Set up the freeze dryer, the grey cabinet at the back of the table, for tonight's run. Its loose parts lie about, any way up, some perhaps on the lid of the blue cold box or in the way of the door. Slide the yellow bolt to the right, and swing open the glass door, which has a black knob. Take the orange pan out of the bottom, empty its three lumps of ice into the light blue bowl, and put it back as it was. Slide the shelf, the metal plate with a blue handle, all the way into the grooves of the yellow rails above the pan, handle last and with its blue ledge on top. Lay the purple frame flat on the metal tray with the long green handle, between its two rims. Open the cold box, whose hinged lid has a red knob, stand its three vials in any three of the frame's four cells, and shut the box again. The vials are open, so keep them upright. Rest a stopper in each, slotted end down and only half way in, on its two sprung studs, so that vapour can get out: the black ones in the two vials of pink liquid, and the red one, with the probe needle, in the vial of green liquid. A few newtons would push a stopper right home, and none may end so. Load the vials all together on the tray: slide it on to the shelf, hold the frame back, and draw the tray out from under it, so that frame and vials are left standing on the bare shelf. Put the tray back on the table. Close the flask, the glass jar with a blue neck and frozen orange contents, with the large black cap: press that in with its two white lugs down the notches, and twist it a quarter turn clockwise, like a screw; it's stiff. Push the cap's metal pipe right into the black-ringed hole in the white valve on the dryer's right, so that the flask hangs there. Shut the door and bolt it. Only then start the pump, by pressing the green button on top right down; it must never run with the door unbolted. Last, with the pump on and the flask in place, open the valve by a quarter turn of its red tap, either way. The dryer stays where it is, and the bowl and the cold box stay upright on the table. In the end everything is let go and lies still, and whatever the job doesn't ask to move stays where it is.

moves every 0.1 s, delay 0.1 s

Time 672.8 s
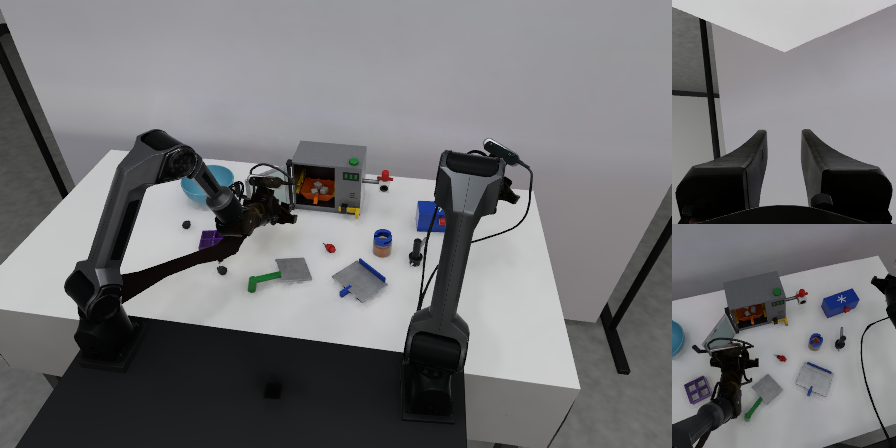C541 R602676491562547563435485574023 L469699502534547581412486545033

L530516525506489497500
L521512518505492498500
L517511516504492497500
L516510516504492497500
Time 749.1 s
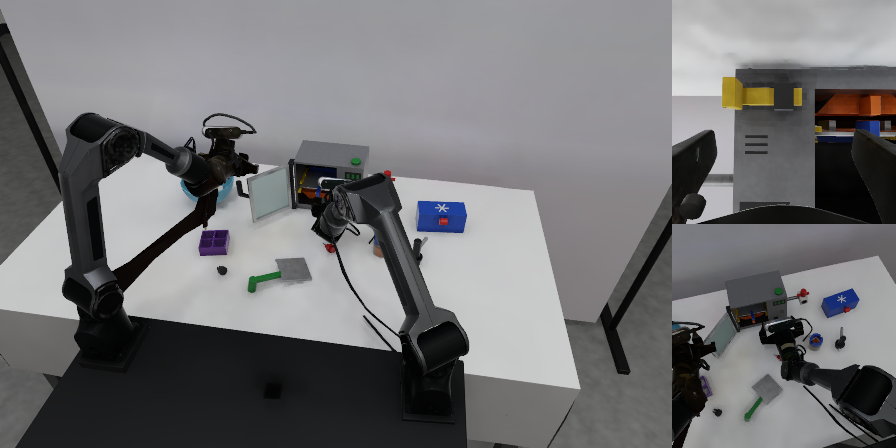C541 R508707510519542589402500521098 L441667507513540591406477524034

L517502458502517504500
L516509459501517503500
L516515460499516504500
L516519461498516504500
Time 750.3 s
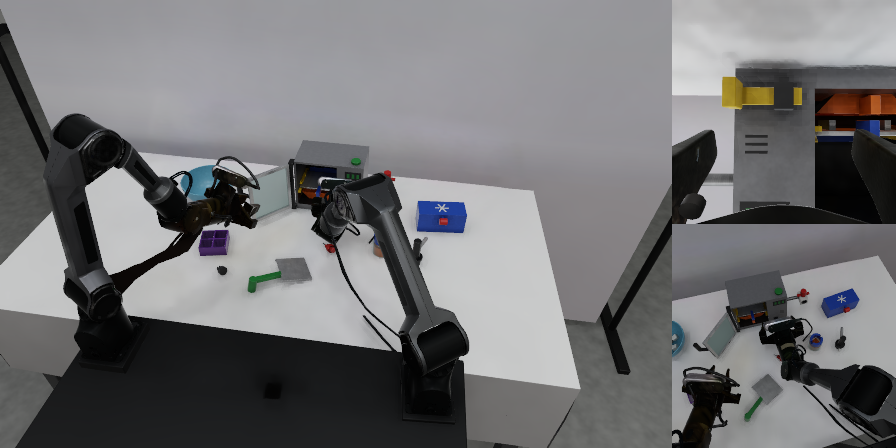C541 R508707510519542589402500521098 L452683478545551574428471563034

L510525472493511502500
L510525471493511502500
L511526469492512502500
L512531464490513502500
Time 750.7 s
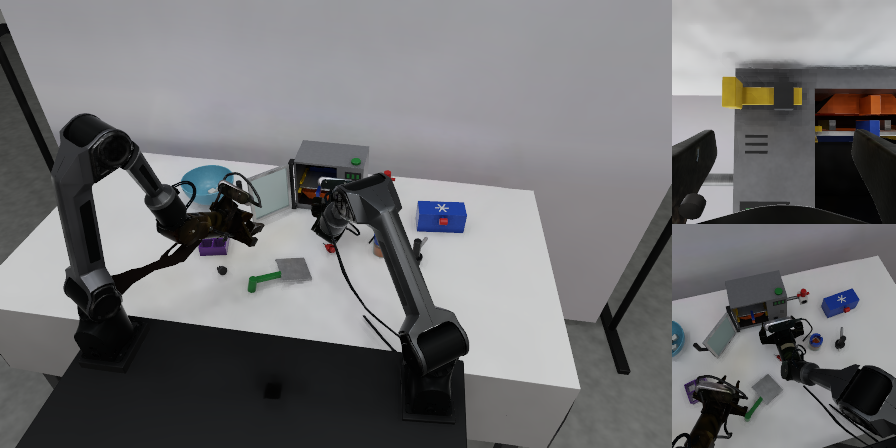C541 R508707510519542589402500521098 L455691469552557564437475574034

L508524472492510502500
L508522473492509501500
L507521474493509501500
L507522473492509501500
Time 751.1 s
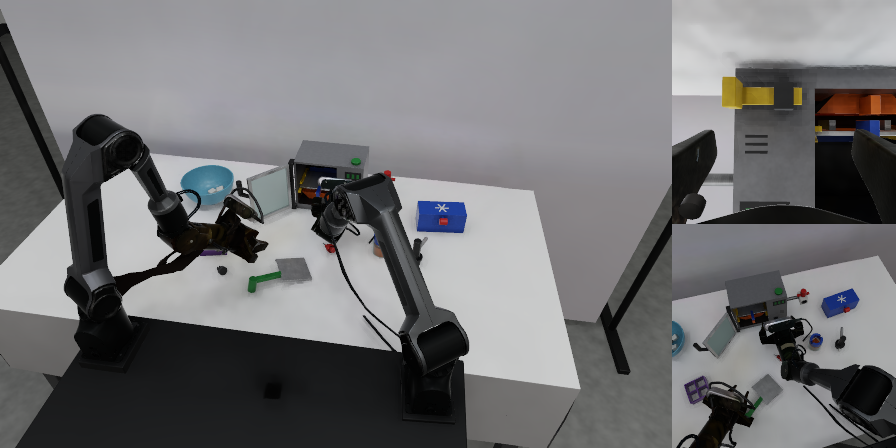C541 R508707510519542589402500521098 L458698462556563553446480582034

L506520475493509501500
L505515480494507501500
L504513482495505501500
L503511484495504501500
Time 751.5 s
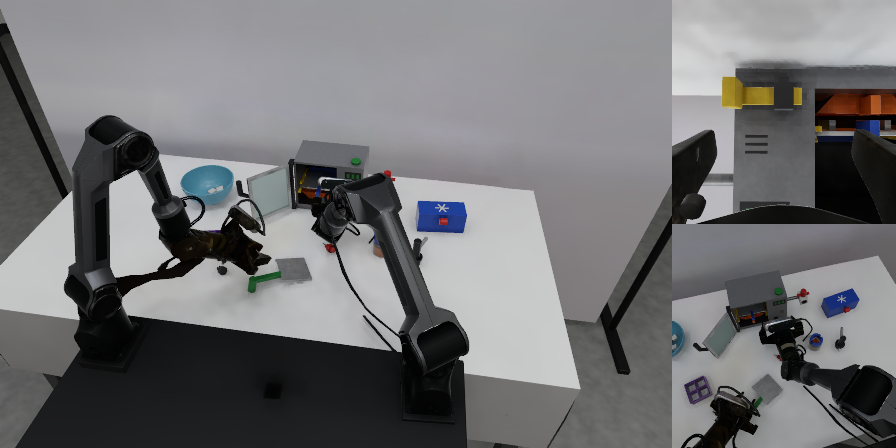C541 R508707510519542589402500521098 L459702457560567545452484586034

L502511485495504501500
L502510486496504500500
L502510486496504500500
L501509487496503500500
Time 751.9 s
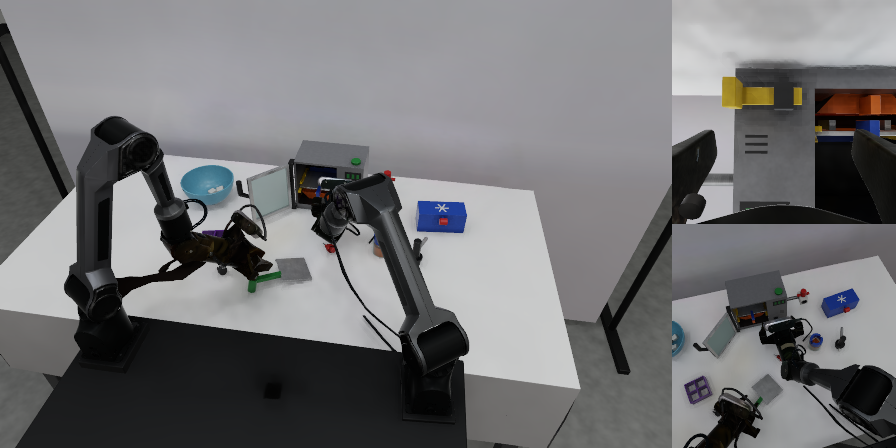C541 R508707510519542589402500521098 L460705454561568541455487588034

L501508488496503501500
L500507490497502501500
L500505491498502501500
L499505493
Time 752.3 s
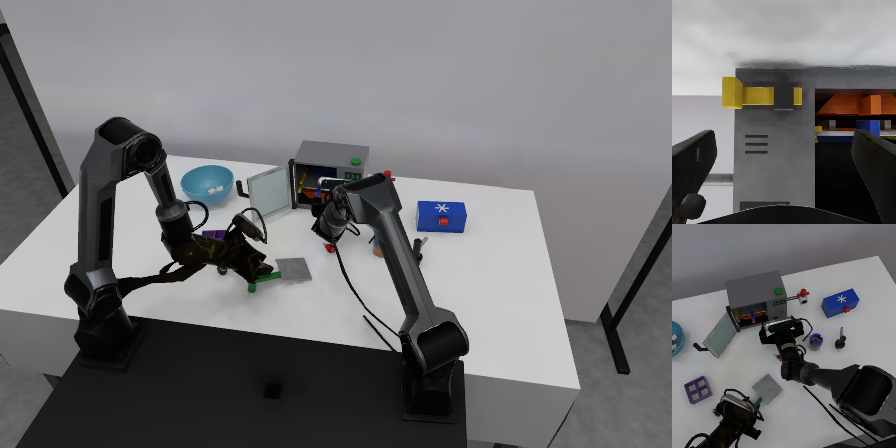C541 R508707510519542589402500521098 L461706453561569539457488589034

L499504493
L499504493
L499503494
L499503494
L499502496
L500501498
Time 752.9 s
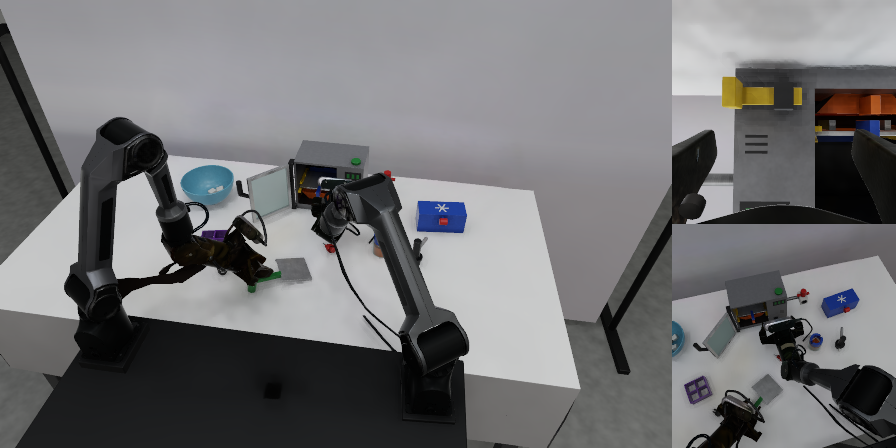C541 R508707510519542589402500521098 L461707452561570537458489590034

hold
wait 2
L503507502
L505513504
L507515506
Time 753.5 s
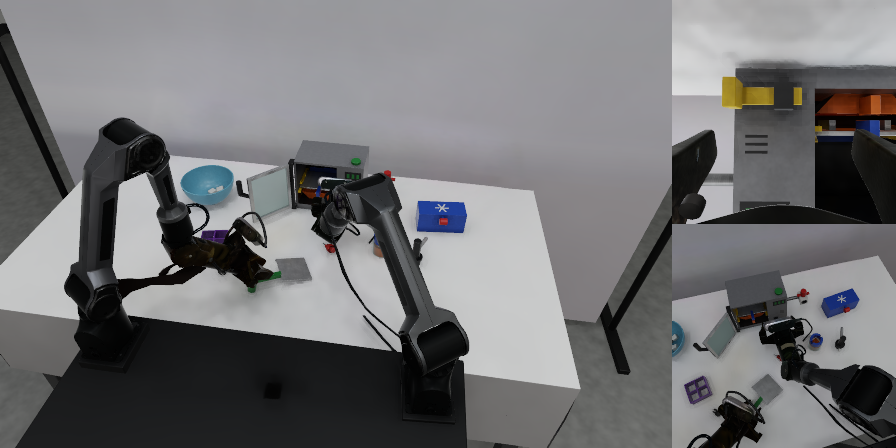C541 R508707510519542589402500521098 L461709451561571536458491590034

L507507507
L507505508
L506505508
L506506508
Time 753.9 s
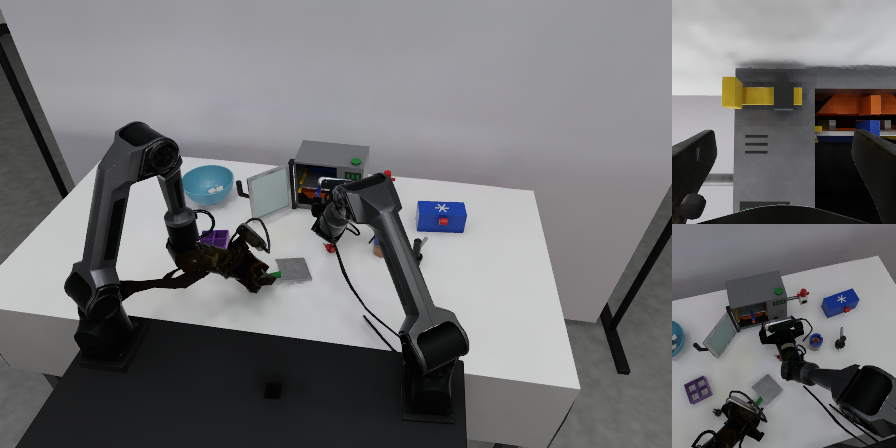C541 R508707510519542589402500521098 L462713451561571535458491590034

L506505508501499499500
L506505508
L506505508
L505504508
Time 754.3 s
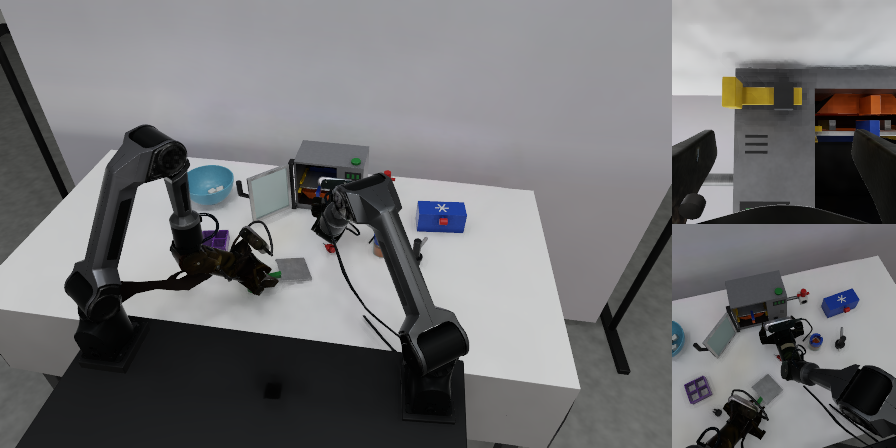C541 R508707510519542589402500521098 L463715452561571535458492591034

L504502507
L503499506
L502498506
L502498506
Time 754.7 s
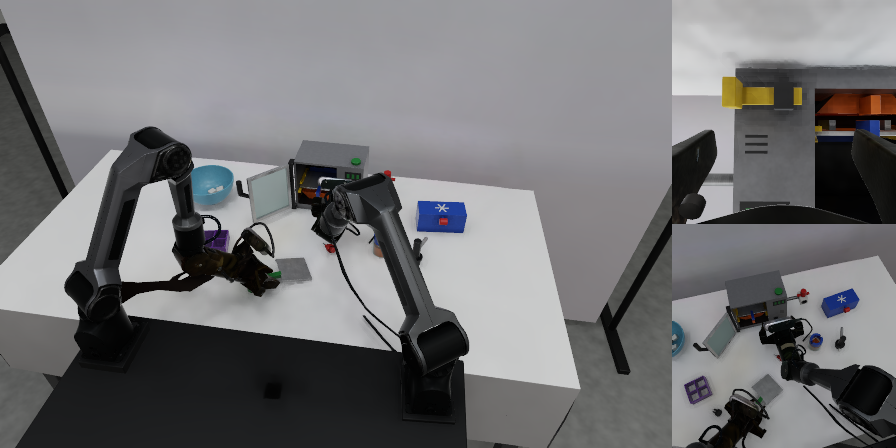C541 R508707510519542589402500521098 L464716453562571535458492590034

L502498506
L502498505
L501499503501499500465
L500499501501500500465
L500500500501500500479
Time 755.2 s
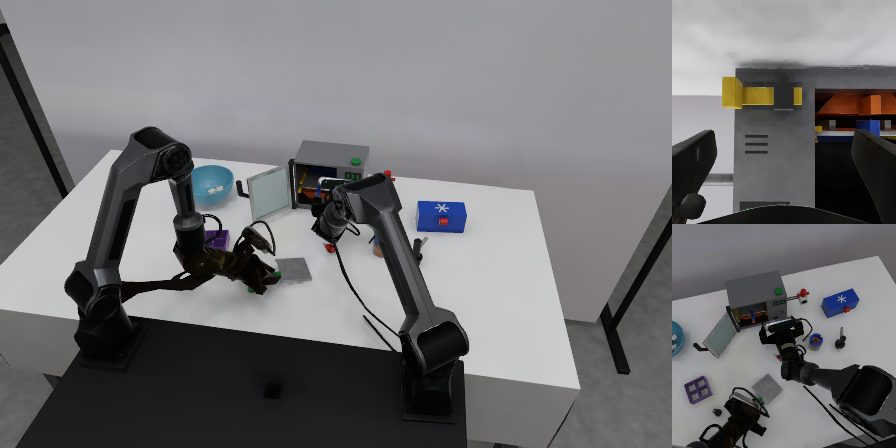C541 R508707510519542589402500521098 L464716454562570536457491590016

L500500500500500500484
L500500500500500500484
L500500499500500500484
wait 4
R496490492497499506495 L500487499
R491481485493499512495 L500474499
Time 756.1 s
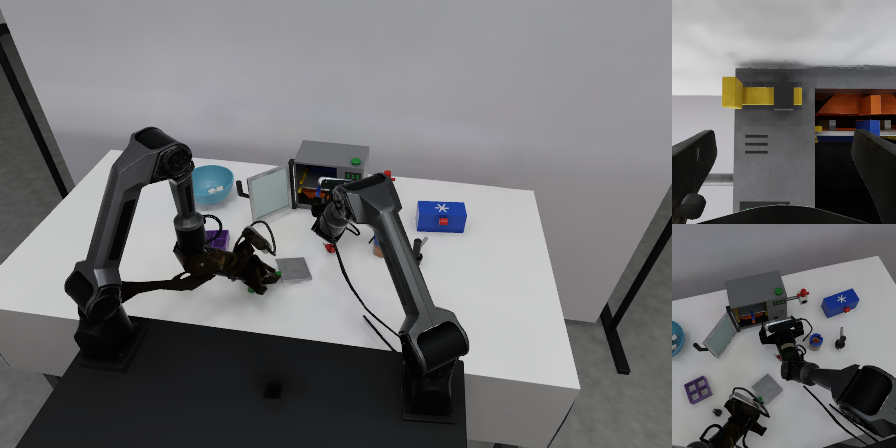C541 R508706510519542589402499521096 L465715454562570537457490590016

R486472477490498518491 L499465501497496497490
R484469473488497521494 L498464502494492494490
R483470470487497523491 L498470502490487491490
R484472470487497523493 L498474504488485489490
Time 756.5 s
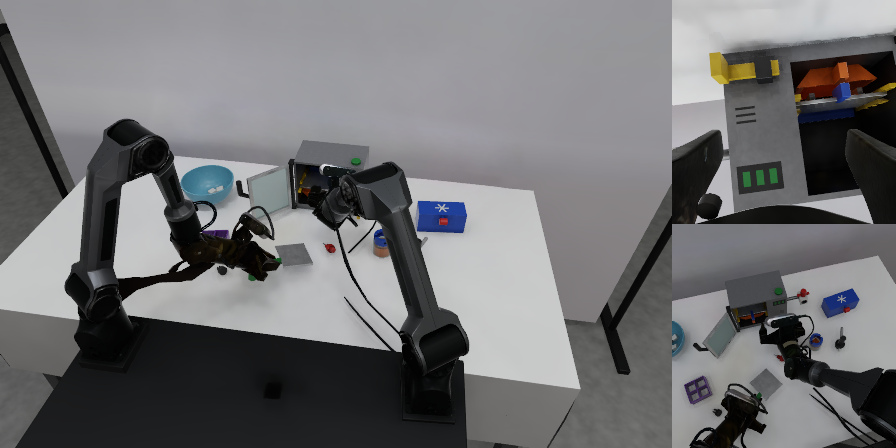C541 R502695503507553584404482519085 L465703456563566540450495587016

R485473470488497523490 L498477505487483487490
R485473470488497523493 L498478506487483486490
R485472469489496524491 L498478507487483486490
R484471469489495524494 L498478507487483485490
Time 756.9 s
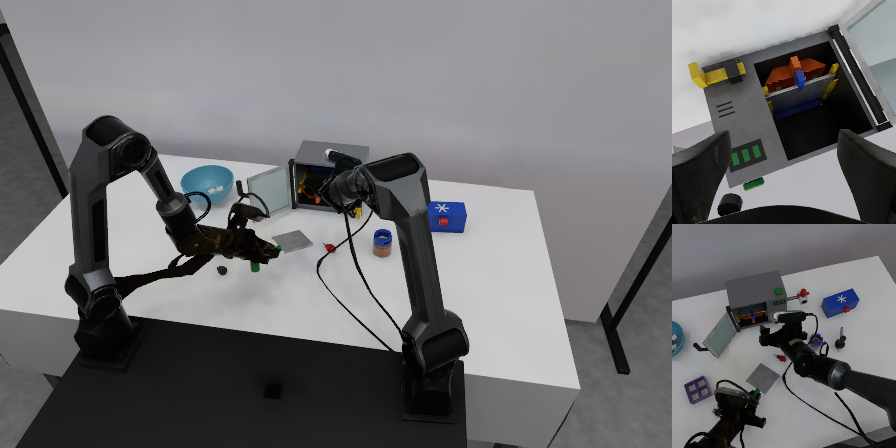C541 R497684494490562578410461520073 L466696458566561543437514576016

R484471469489495524491 L498477507487483485490
R483470469489494522493 L498477508488483484490
R488481477492496515500 L497485505491488489490
R487481477492496516493 L498485504491489489490
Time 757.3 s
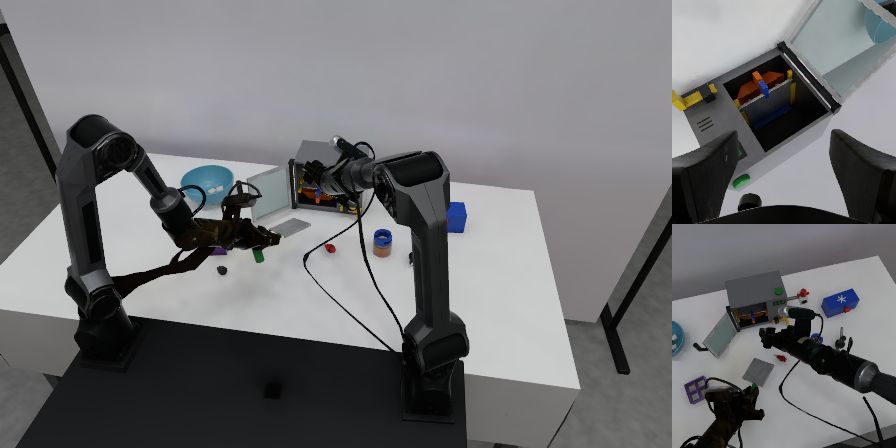C541 R492673486472564572421442520064 L465689461568556548429534561016

R487478474491495517493 L499482505491488488490
R489483478492495515500 L499485504492490490490
R487478477492495516493 L499484505491490489490
R486476474491494517493 L499483506490489487490
